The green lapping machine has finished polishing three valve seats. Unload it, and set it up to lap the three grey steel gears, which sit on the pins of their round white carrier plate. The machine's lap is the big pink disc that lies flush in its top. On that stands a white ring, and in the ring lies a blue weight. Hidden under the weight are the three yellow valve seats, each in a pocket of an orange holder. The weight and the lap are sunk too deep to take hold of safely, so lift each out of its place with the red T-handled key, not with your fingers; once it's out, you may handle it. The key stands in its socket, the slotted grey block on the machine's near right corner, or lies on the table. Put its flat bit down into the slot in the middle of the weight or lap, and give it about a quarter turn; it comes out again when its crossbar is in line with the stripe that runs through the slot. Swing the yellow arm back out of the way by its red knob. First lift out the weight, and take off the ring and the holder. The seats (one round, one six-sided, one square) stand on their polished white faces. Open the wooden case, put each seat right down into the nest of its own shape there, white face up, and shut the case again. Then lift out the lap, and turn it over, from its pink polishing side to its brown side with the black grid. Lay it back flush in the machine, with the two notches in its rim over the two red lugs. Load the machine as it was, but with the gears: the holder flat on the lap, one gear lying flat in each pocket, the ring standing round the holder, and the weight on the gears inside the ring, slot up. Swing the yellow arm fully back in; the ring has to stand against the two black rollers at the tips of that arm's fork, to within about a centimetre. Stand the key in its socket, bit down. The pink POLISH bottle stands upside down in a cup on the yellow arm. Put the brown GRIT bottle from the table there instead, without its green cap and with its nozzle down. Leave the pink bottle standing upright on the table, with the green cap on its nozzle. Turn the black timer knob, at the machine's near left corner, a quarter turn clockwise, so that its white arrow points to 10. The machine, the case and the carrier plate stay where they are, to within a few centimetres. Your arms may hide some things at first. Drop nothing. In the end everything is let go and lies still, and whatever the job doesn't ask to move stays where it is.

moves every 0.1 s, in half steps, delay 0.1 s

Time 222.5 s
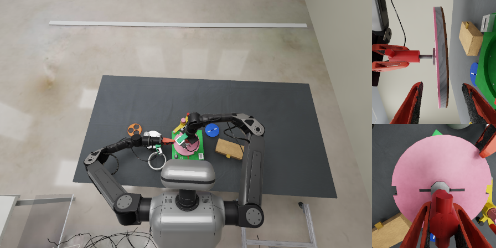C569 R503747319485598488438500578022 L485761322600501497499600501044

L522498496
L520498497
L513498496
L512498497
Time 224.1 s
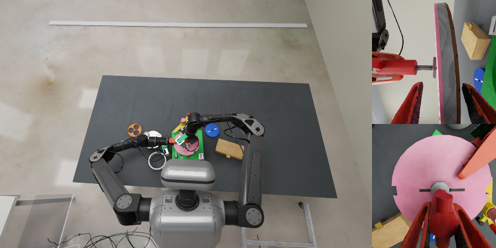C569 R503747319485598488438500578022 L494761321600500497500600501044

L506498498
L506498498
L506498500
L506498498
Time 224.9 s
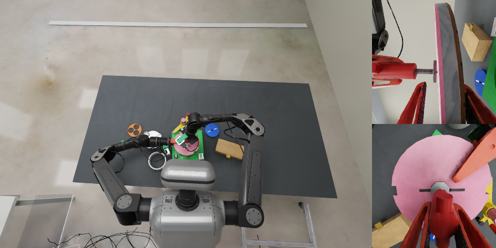C569 R503747319485598488438500578022 L496761321600500496500600501037

hold
L501500502502500499464
L498500501502500499464
L498500501502500499477
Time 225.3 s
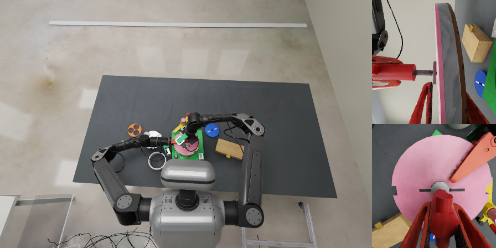C569 R503747319485598488438500578022 L496761321600500496500600500012

L499500502500500500489
L499500502500500500489
L499500502500498500489
hold
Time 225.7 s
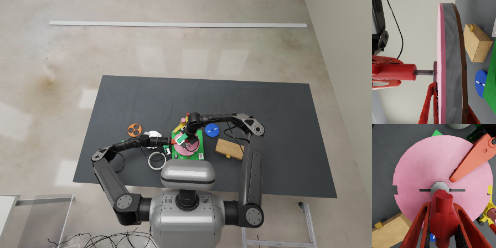C569 R503747319485598488438500578022 L496761321600500495500600501012

hold
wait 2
R502500499501516502490
R502498499501530502490
R502498499501534502490
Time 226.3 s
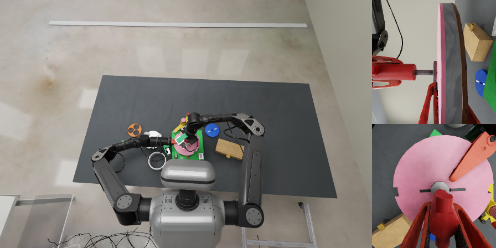C569 R503747319485598490444500583022 L497761321600500496500600501012

R502496499501536502490
R500496500502536501490
R500498500502534501490
R498498501502534501490
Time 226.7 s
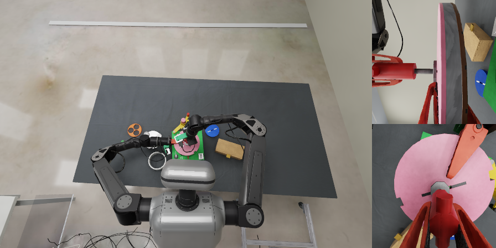C569 R503747318483598494470500595022 L497761321600500496500600501012

R499498502501534502490
R501498502502534501490
R501498502502536501490
R500498500502532501490
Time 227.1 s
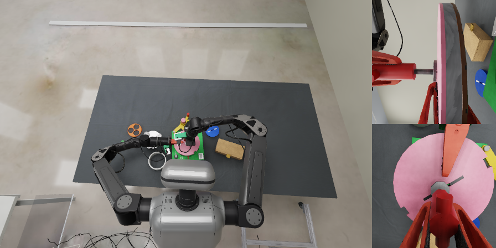C569 R503747318483598499495500600022 L497761321600500496500600501012

R498498501502528501490
R498498501502520501490
R496498501502524501490
R496498501502532499490
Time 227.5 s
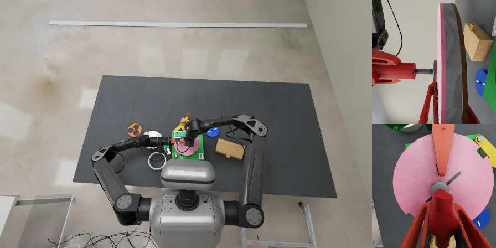C569 R503747318483598503515500599022 L497761321600500496500600501012

R496498501502534499490
R496498501504532501490
R496498501504532501490
R498498501504534499490
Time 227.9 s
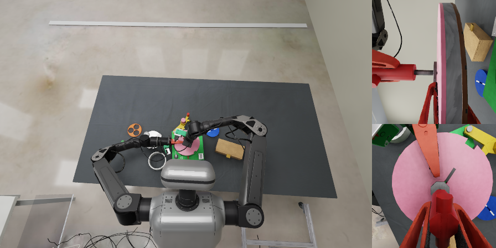C569 R503747317484598507540500592022 L497761321600500496500600501012

R496498501504534499490
R496496501504532499490
R496498501502532499490
R496498501502534499490
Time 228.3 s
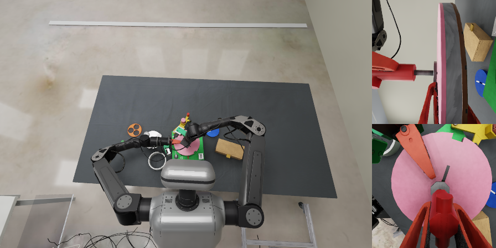C569 R502747317487599511562499579022 L497761321600500496500600501012

R495498504504534499490
R496498501504532499490
R496498501502518499490
hold
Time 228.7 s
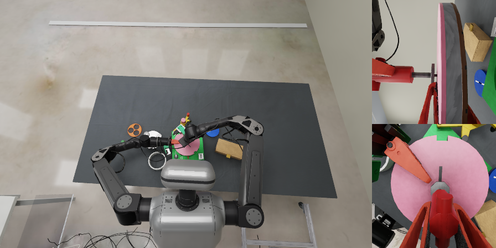C569 R501746317490598515577498564022 L497761321600500496500600501012

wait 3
R502500499
R504498501
R502496501
R501494502
R500490500
R500486500
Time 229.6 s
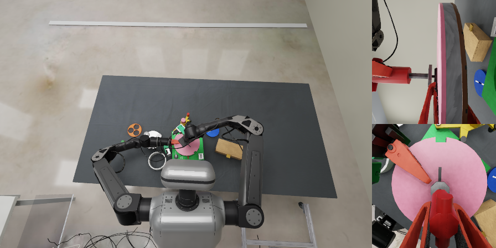C569 R501745317490598515577498564022 L497761321600500496500600501012

R500488500
R501494502
hold
hold
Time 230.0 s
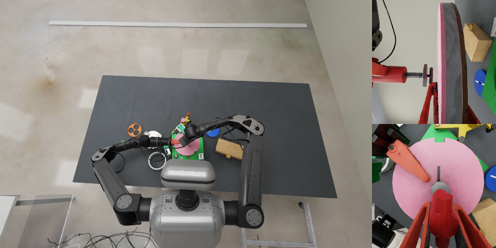C569 R502744318491598516577497564022 L497761321600500496500600501012

hold
R501472504
R502406506
R500348508
R499350511507502502490
R498412509509502502490
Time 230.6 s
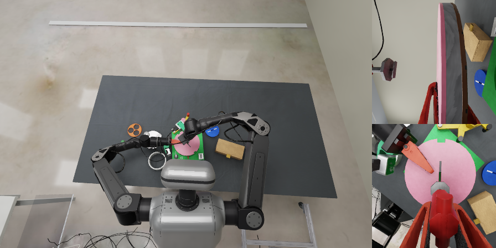C569 R502727317491599512577499564022 L497761321600500496500600501012

R499468504
hold
hold
hold
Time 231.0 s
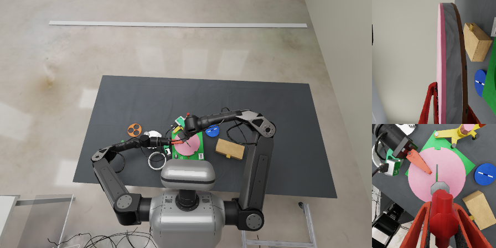C569 R502720317491598515577497564022 L497761321600500496500600501012

L500500500545500498490
L500500500591500497490
L500502500603500496490
L500502500603500496490
L500502500603500496490
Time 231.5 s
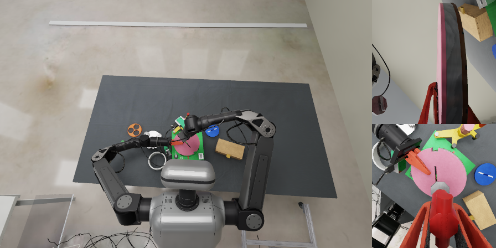C569 R502720317491598515577497564022 L496761320600500496502580559012

L500500500605500496490
L502500499605500496490
L502500499603500496490
L502500499603502496490
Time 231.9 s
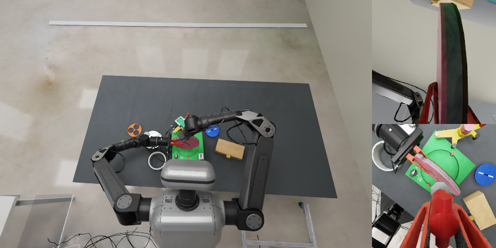C569 R502720317491598515577497564022 L496761320600500496504515599012

L502500499605502496490
L504498499604502494490
L506498498604500494490
L506498498602500494490
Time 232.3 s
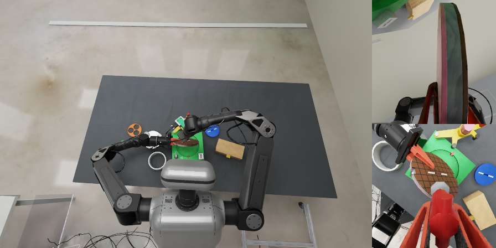C569 R502720317491598515577498564022 L495762320600500496503432574012

L506498498602500494490
L506498498603500496490
L506498498603500496490
L503498497560500498490
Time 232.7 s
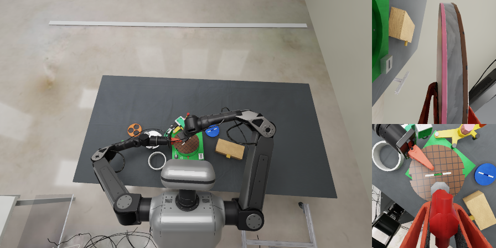C569 R502720317491598515577498564022 L496762320600500495501401515012

L503498497514500498490
hold
hold
hold
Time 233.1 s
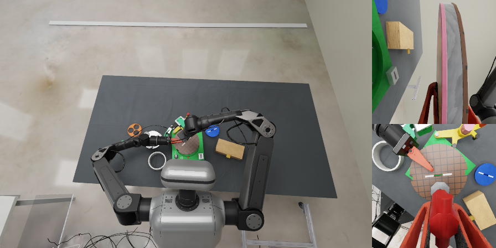C569 R502720317491598515577498564022 L496762320600500495500400498012

R500500500
R500502500500494500490
R501506502499488498490
R501508502498482499490
R499510504497478497490
